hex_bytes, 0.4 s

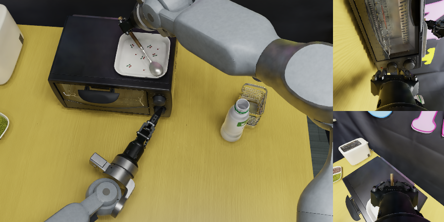R -116 728 633, -40 76 50, 78 0 63, 11. L -23 915 455, 48 6 88, 20 -98 -4, 35. Camera 995, 0 89 45, 100 0 0

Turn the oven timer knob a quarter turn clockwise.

77B80494C800800800FEC80680380B8A07F6978CD2
